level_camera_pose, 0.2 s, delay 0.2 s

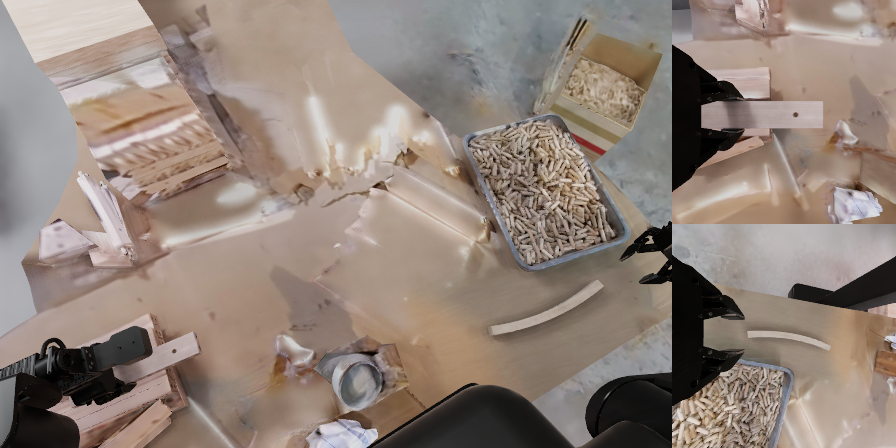R 616 866 235, -30 94 -17, -52 -1 85, 48. L -391 848 28, 11 99 4, 40 -1 -92, 42. Camera 1015, 0 93 36, 100 0 0
R654717309470594483448499585048 L402712257511599504540499408042

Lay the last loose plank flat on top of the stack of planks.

L383720245510599505543500410000
